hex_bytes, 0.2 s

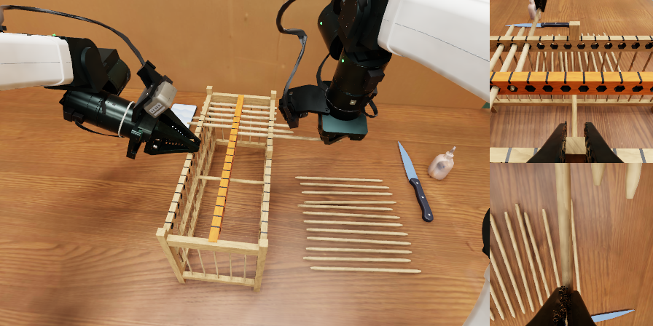R 161 347 367, 5 97 22, 10 -23 97, 5. L -86 336 335, 91 41 -10, -11 0 -99, 12. Camera 523, 1 75 66, 100 -2 0

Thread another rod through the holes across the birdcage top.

8137FF803800800800FFF800805800800800800FFF
